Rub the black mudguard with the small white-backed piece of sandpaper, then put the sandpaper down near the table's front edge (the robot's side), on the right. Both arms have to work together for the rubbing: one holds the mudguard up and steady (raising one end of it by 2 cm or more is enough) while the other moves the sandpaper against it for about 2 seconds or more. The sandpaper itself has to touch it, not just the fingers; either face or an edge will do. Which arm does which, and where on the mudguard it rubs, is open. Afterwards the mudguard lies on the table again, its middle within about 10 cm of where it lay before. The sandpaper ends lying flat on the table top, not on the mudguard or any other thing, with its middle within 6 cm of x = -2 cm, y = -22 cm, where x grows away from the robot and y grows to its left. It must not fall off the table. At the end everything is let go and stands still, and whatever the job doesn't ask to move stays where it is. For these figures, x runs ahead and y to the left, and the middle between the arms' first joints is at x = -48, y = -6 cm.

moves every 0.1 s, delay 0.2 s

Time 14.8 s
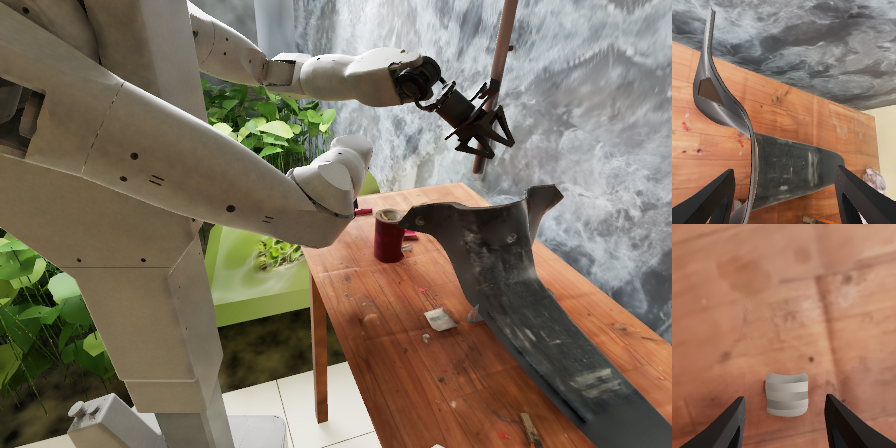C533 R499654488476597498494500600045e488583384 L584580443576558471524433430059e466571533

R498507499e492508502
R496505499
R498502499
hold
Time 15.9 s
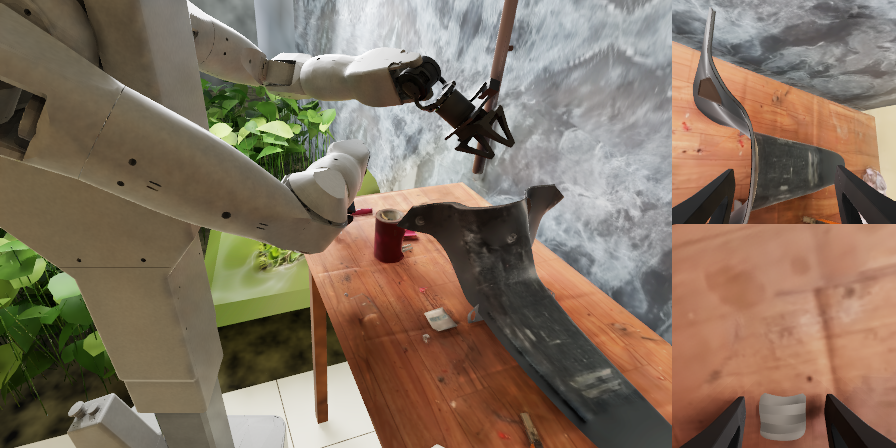C533 R498657488476597498493500600045e486586385 L584580443576558471524433430059e466571533

R498500501500500500485
R499501500500500500494
R499500501500500500494
R499500501500500500494
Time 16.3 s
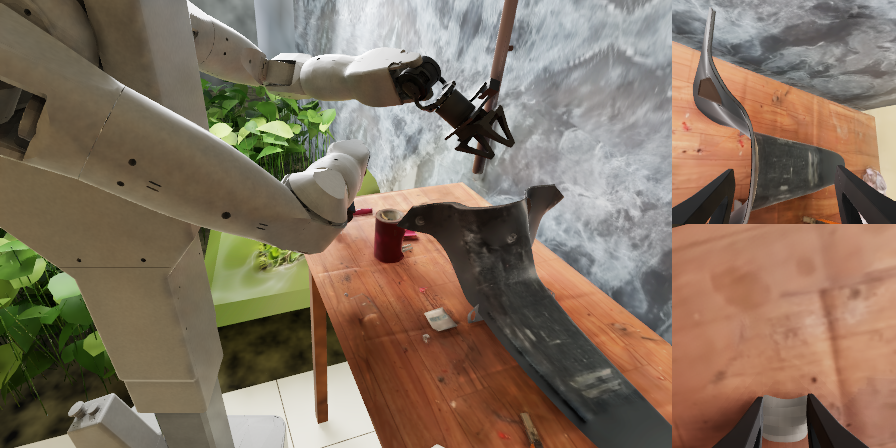C533 R498657487476597497493501600024e487586383 L584580443576558471524433430059e466571533

R498487493502504501504
R497474486504509501500
R498474483503508501500
R505489473503511501500
R506496468505516502500
R505497463506518503500
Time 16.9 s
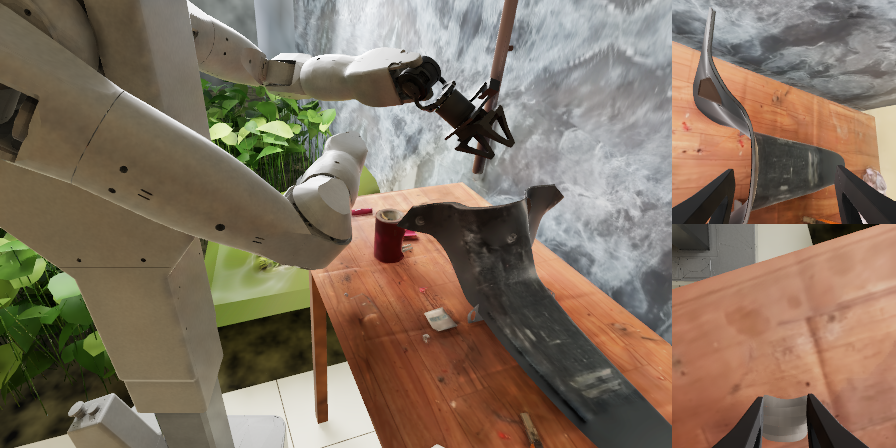C533 R495649484473596506505495600024e488588373 L584580443576558471524433430059e466571533

R502501460505518503500e497511443
R501500462505518503500e494511444
R501497463506517503500
R501498464506517503500
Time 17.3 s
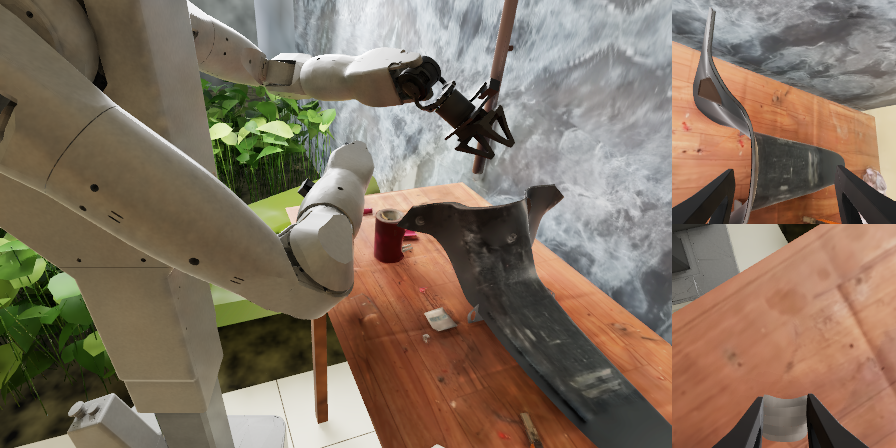C533 R496647471474594523531485594024e487593353 L584580443576558471524433430059e466571533

R500499463505517503500
R499499463505518504500
R498498464506518504500
R498499464506517503500 L502513498500500500491
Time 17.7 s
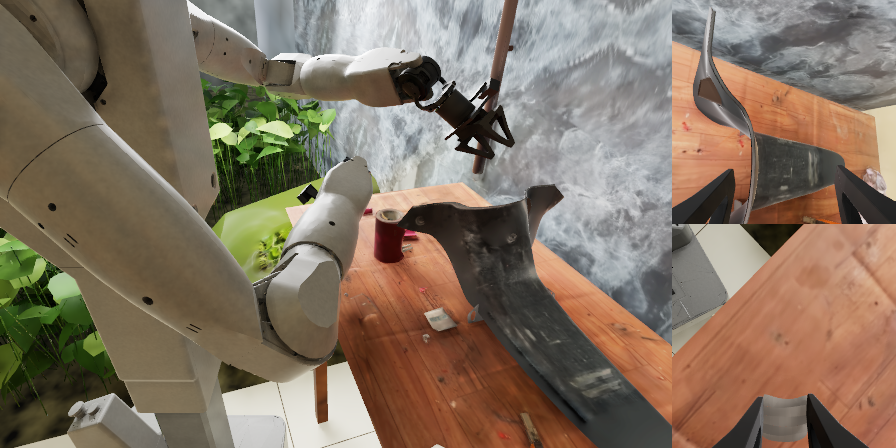C533 R497645460478590539554478581024e480597334 L584580443576558471524433430059e466571533

R497500464506517503500 L505527495500500499491
R498499464506517504500 L506536493500500500495
R498499464506517504500 L504540491
R501499463505518504500 L506532491499500500495e498519486
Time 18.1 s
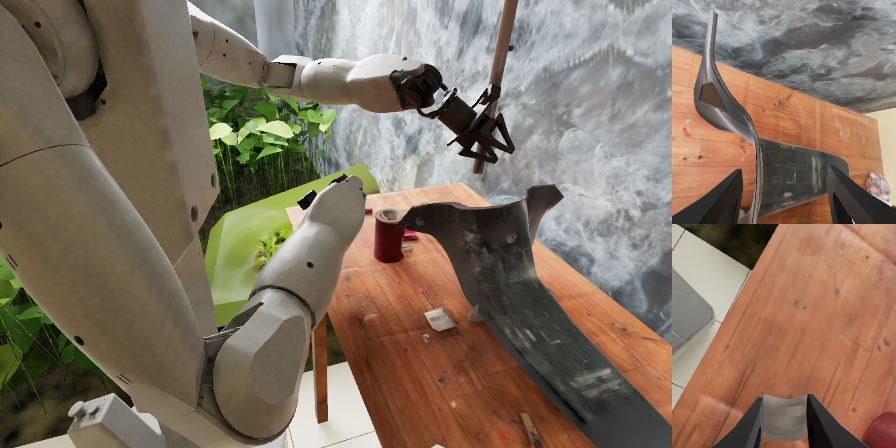C533 R497643448487584553573472562024e469601317 L586588443576558472524433429050e466574531

R501500462505517504500 L507525491499500499495e499518485
R504501462506517504500 L505523487
R507501461506517504500e458503469 L506518486
R502503474502510503500 L504509490
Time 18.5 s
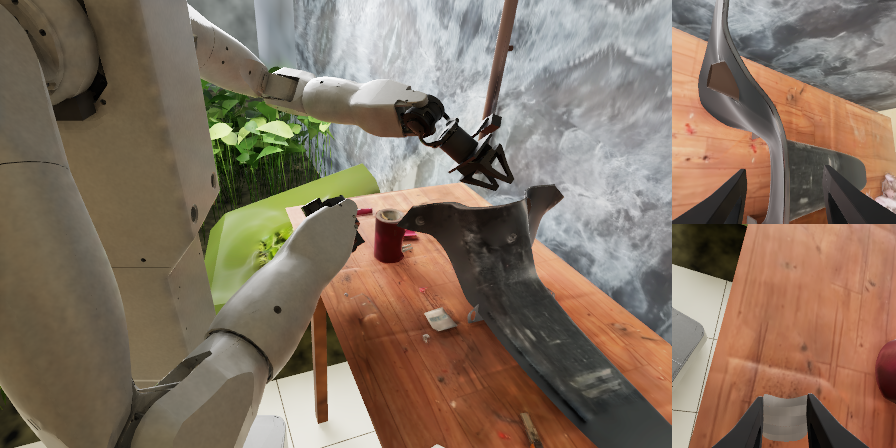C533 R500641435498577563587470539024e455603304 L588600440576558472525433430045e465580527

R502503475502509503500 L504505492499500500490
R508500472505512503500 L505505493499500500490
R510497476504511501500 L504504493499500499495
R508505471502510503500 L503505494
